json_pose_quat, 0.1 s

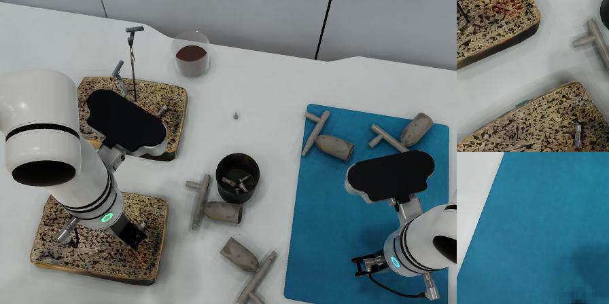R 327 -160 20, 10 4 -99, 35 -94 0, 2. L 293 192 69, 5 -1 -100, -41 -91 -1, 17. Camera 114 10 775, 42 8 -90, 19 -98 0
{"right": {"position": [0.327, -0.160, 0.020], "rotation": [0.009, -0.982, -0.180, -0.052], "gripper": 0.002}, "left": {"position": [0.293, 0.192, 0.069], "rotation": [0.002, 0.978, -0.208, 0.025], "gripper": 0.017}}

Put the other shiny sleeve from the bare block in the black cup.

{"right": {"position": [0.327, -0.161, 0.020], "rotation": [0.009, -0.982, -0.179, -0.052], "gripper": 0.000}, "left": {"position": [0.298, 0.188, 0.065], "rotation": [-0.002, 0.979, -0.205, 0.025], "gripper": 0.018}}
